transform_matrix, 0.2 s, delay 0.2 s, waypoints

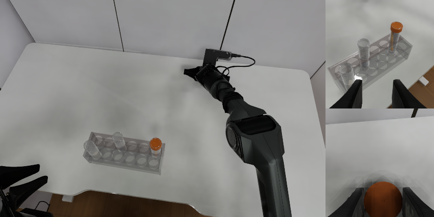R 603 -142 21, 63 -6 -77, -9 -100 1, 34. L 100 218 273, 64 -57 -51, -66 -76 2, 25. Camera 19 -49 749, 49 6 -87, 13 -99 0
right matrix: 0.771 -0.091 0.630 0.603 -0.066 -0.996 -0.063 -0.142 0.634 0.007 -0.774 0.021; gripper: 0.034
left matrix: 0.399 -0.655 0.642 0.100 -0.324 -0.755 -0.569 0.218 0.858 0.019 -0.514 0.273; gripper: 0.025

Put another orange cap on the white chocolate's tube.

right matrix: 0.794 0.093 0.601 0.562 0.096 -0.995 0.026 -0.065 0.600 0.037 -0.799 0.076; gripper: 0.027
left matrix: 0.400 -0.656 0.640 0.100 -0.328 -0.754 -0.569 0.218 0.856 0.018 -0.517 0.273; gripper: 0.026
